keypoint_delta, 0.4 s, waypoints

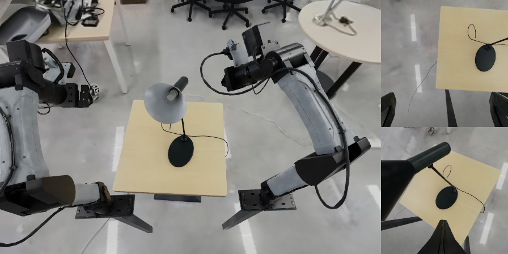R 116 497 474, -45 78 44, 85 22 48, 0. L -367 518 412, 0 88 47, 100 -1 2, 98. Camera 1141, 1 85 52, 100 -1 0

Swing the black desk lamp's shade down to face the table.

R436497517466481483462484488
